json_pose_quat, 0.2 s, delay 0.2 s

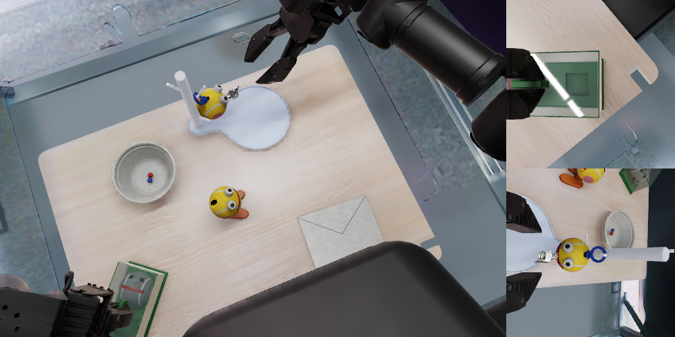R 520 -154 167, -4 68 -73, 100 6 0, 52. L 167 284 104, 1 -1 -100, 63 78 0, 10. Camera 146 8 904, 23 -10 -97, -38 -92 0
{"right": {"position": [0.520, -0.154, 0.167], "rotation": [0.266, -0.637, -0.679, -0.249], "gripper": 0.052}, "left": {"position": [0.167, 0.284, 0.104], "rotation": [0.007, 0.332, 0.943, -0.003], "gripper": 0.010}}

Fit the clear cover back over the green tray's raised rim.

{"right": {"position": [0.521, -0.154, 0.167]}, "left": {"position": [0.164, 0.284, 0.099], "rotation": [0.017, 0.332, 0.943, -0.002], "gripper": 0.000}}
